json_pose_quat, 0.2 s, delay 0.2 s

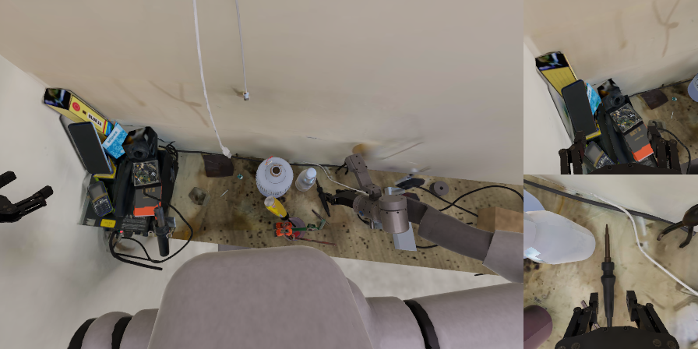R 273 -234 82, 36 27 -89, 25 -95 -19, 34. L 261 431 458, 74 -32 -60, -40 -92 0, 72. Camera 134 9 924, 25 -1 -97, -6 -100 0
{"right": {"position": [0.273, -0.234, 0.082], "rotation": [0.120, -0.967, -0.104, -0.200], "gripper": 0.034}, "left": {"position": [0.261, 0.431, 0.458], "rotation": [0.090, 0.875, -0.181, 0.440], "gripper": 0.072}}

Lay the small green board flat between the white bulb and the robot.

{"right": {"position": [0.273, -0.233, 0.083], "rotation": [0.124, -0.966, -0.104, -0.200]}, "left": {"position": [0.267, 0.428, 0.454], "rotation": [0.086, 0.869, -0.198, 0.446]}}
